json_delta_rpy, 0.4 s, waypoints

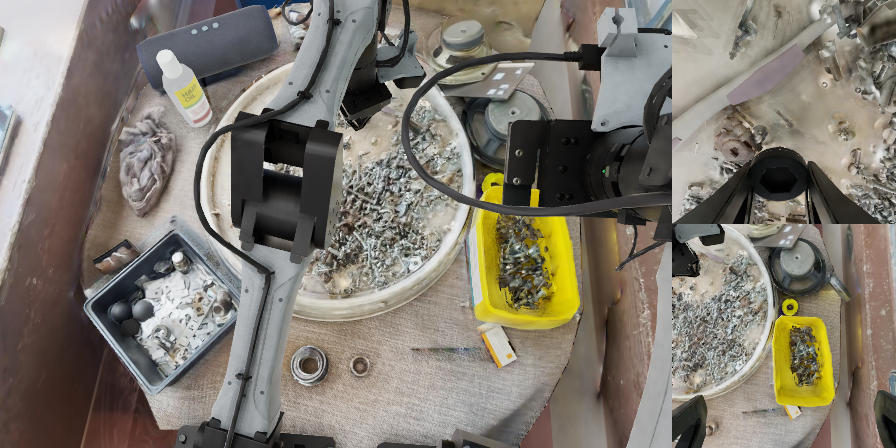R 271 -170 317, 47 0 -88, 1 -100 1, 98. L 487 33 49, -1 1 -100, -86 -50 0, 33. Camera 58 1 718, 35 6 -93, 8 -100 -4

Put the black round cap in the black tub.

{"right": {"position": {"x": 0.1, "y": 0.2, "z": 0.2}, "rotation": {"roll": 0.0, "pitch": -0.1, "yaw": 0.0}}, "left": {"position": {"x": -4.0, "y": 6.1, "z": 40.7}, "rotation": {"roll": -0.6, "pitch": -2.1, "yaw": 0.0}, "grip": 0.22}}
